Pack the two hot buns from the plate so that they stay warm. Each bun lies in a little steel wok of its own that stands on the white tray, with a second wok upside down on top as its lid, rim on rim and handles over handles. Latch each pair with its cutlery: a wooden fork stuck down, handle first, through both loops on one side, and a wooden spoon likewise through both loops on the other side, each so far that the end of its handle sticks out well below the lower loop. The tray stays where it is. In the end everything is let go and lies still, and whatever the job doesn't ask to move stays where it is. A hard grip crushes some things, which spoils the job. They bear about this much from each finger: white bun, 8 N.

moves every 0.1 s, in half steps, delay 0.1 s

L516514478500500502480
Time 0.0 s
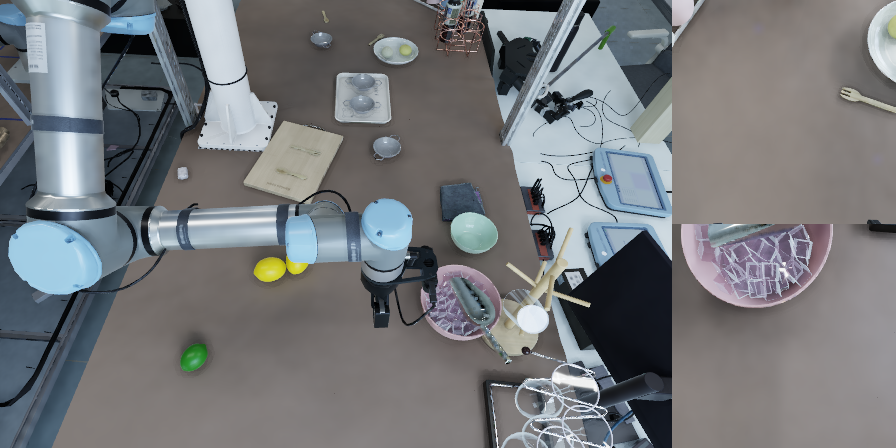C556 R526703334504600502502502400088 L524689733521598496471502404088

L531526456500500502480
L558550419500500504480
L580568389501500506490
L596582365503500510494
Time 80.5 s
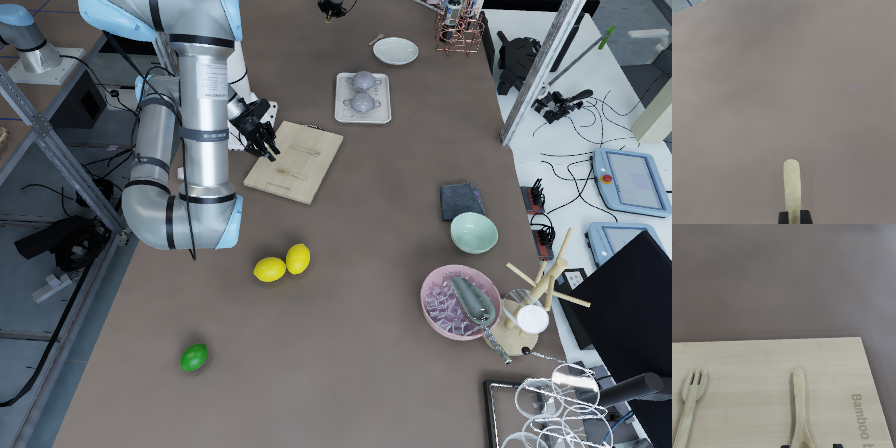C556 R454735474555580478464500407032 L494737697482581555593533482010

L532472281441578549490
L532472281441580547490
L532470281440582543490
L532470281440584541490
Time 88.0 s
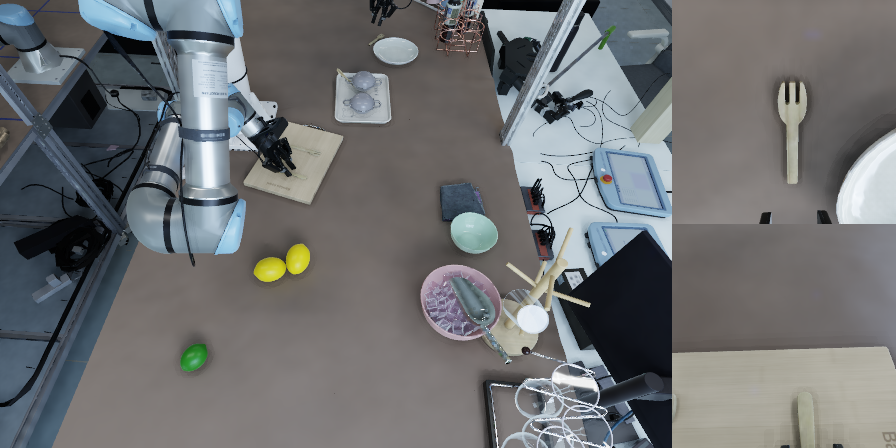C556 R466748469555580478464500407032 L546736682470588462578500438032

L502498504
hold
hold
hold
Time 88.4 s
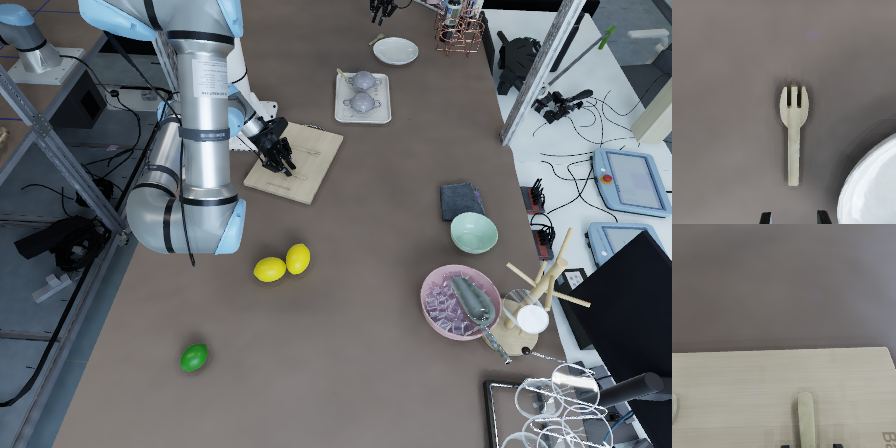C556 R466748470555580478464500407032 L547736683470587462579500438032

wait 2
R500502500502500502490
R500504500502500502490
R500506500502500502490
R502506500
R502508500
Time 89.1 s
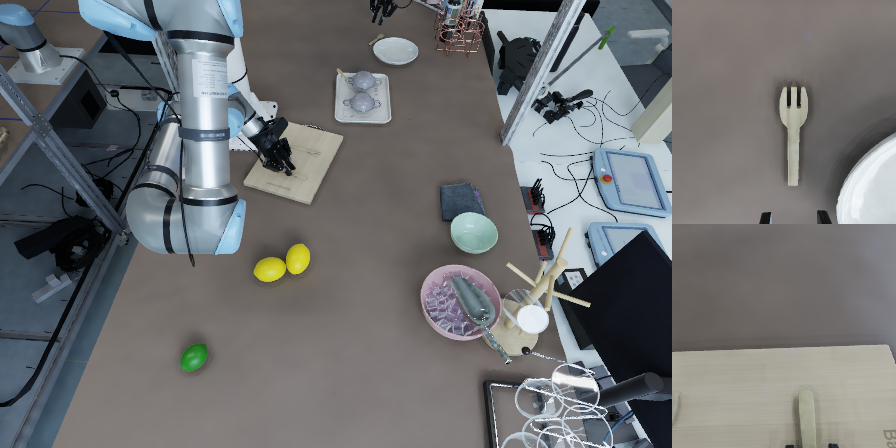C556 R466748470555581479464500407024 L547736683470587462579500438032

R502508498
R502508498
R502508498
R502508498
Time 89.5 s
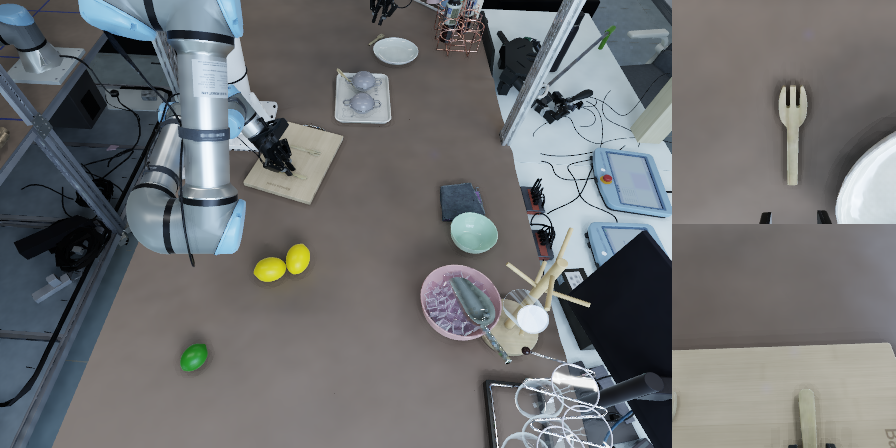C556 R466749470555581479464501407022 L547736683470587462579500438032

R502508498
R502510498
R502510500
R502510500
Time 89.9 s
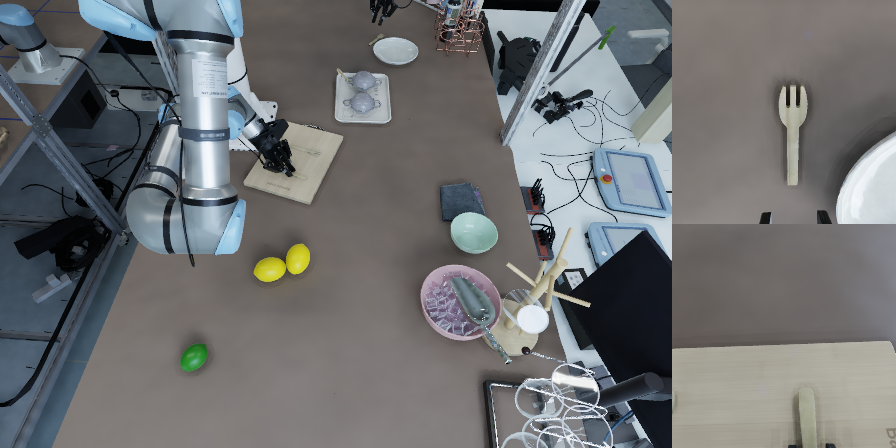C556 R466750470555581479464501407022 L547736683470587462578500438032

R500500500
hold
R500498500
hold
R500498500500500500477
R500498500500500500477
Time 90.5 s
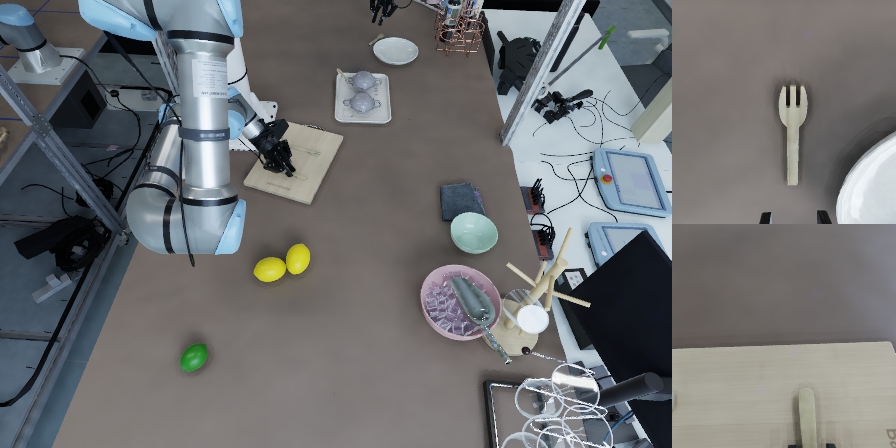C556 R466750470555581479464500407023 L547736683470587462578500438032

R500500500500500500477
hold
R500500500500500500488
R500500500500500500490
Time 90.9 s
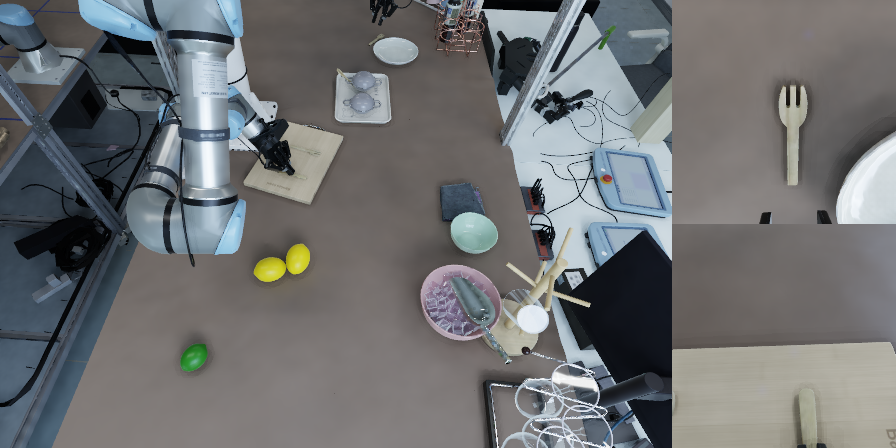C556 R466750470555581479464500407010 L547736683470587462578500438032

R500500500500500500490
R500500500500500500490
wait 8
R500472502
R502446504
R519422542501498512490
R535410579502496522490
R556416621504492538490
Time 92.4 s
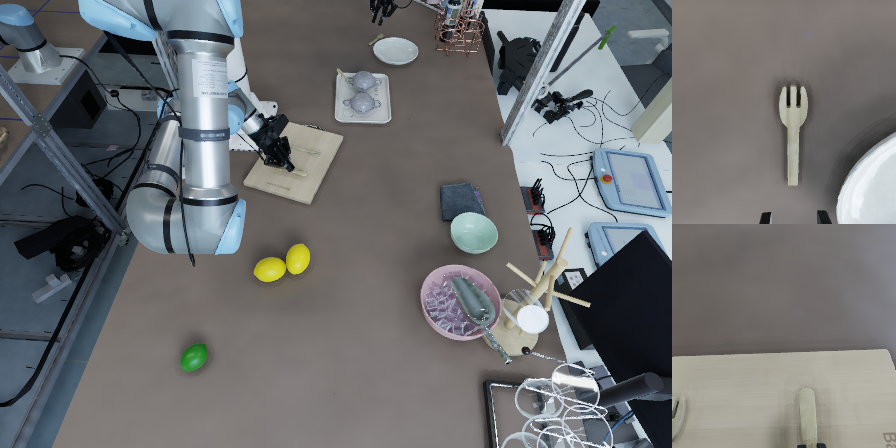C556 R467745471554582479464500407010 L547736683470587462579500438032

R569428651507490547490
R577442671508486557490
R582452682511484563490
R585458688514482569490
